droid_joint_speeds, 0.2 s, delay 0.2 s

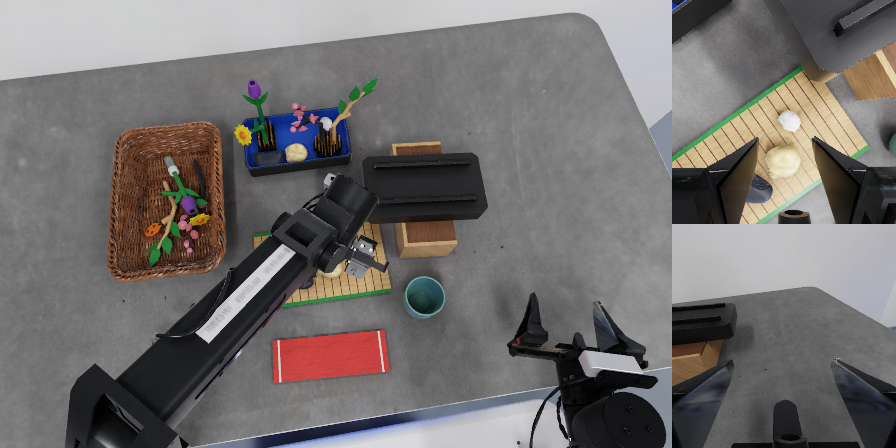R joints -3 2 1 -12 11 5, 230 -343 128, 95 -23 -22, -25 -97 -5, 88. L joints -43 127 105 -48 -4 -8, 381 -37 67, 28 -19 -94, -57 -82 -1, 50. Camera 161 0 743, 36 -5 -93, -13 -99 0

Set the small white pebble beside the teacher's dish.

[0.00, 0.00, 0.00, 0.00, 0.00, 0.00, 0.00, -0.03, 0.30, 0.07, 0.23, 0.00, 0.00, 0.45]
